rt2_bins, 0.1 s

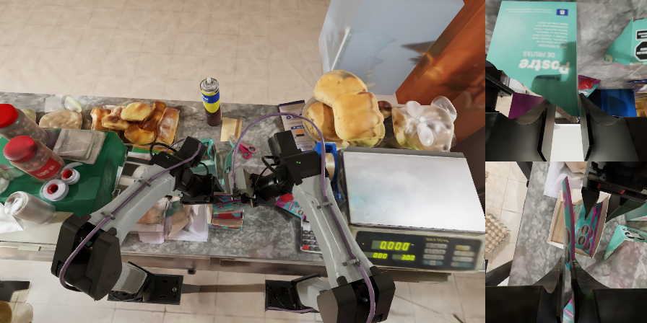R 220 -52 198, -14 72 -68, 98 22 3, 6. L 258 28 106, -1 -35 -94, 100 -3 0, 26. Camera 7 -45 894, 43 1 -90, 5 -100 1

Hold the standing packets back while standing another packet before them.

0 127 131 123 123 128 125 255 128 128 128 128 128 128 183
